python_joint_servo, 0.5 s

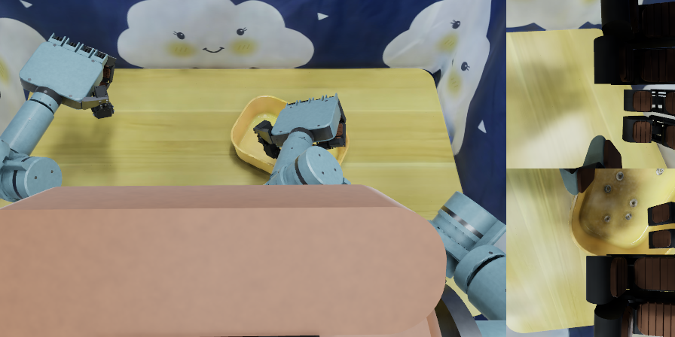R joints 144 -107 -141 -76 -30 96 32, 413 -133 107, -38 -24 -89, -77 62 15, 74, tips -74 -64 115, -93 -149 119, -69 -162 116, -14 -81 61, 5 -92 53. L joints -31 103 -119 121 -12 -87 34, 508 272 167, 2 16 -99, 100 9 4, 18, tips -72 83 100, -69 108 104, -47 120 105, -12 82 60, 8 91 52. Camera 8 -14 846, 44 -2 -90, -1 -100 1
right.servo_j([2.517, -1.871, -2.463, -1.320, -0.529, 1.672, 0.556])
right.gripper.move(0.074)
right.move_thumb(-0.074, -0.064, 0.115)
right.move_index(-0.093, -0.149, 0.119)
right.move_middle(-0.069, -0.162, 0.116)
right.move_ring(-0.014, -0.081, 0.061)
right.move_little(0.005, -0.092, 0.053)
left.servo_j([-0.548, 1.801, -2.079, 2.106, -0.214, -1.518, 0.597])
left.gripper.move(0.018)
left.move_thumb(-0.072, 0.083, 0.100)
left.move_index(-0.069, 0.108, 0.104)
left.move_middle(-0.047, 0.120, 0.105)
left.move_ring(-0.012, 0.082, 0.060)
left.move_little(0.008, 0.091, 0.052)

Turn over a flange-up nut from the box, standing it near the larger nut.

right.servo_j([2.508, -1.863, -2.582, -1.249, -0.635, 1.585, 0.702])
right.gripper.move(0.054)
right.move_thumb(-0.073, -0.070, 0.111)
right.move_index(-0.084, -0.133, 0.118)
right.move_middle(-0.062, -0.146, 0.116)
right.move_ring(-0.014, -0.081, 0.062)
left.gripper.move(0.019)
left.move_thumb(-0.071, 0.083, 0.100)
left.move_index(-0.069, 0.107, 0.104)
left.move_ring(-0.012, 0.082, 0.061)
left.move_little(0.008, 0.092, 0.053)
